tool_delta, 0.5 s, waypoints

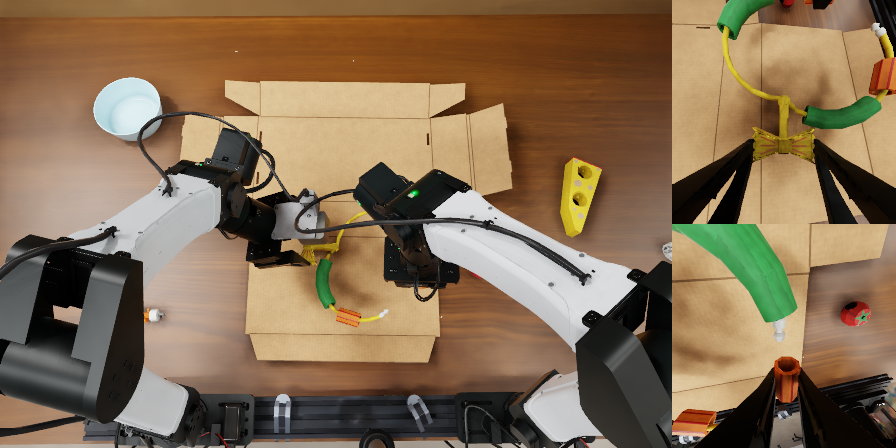R 132 710 141, 17 98 -10, 98 -17 -7, 21. L -51 724 197, 60 79 -9, -7 -7 -100, 61. Camera 788, 0 95 30, 100 0 0

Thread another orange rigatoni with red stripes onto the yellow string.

R510497492502503499493 L500500500500500500489
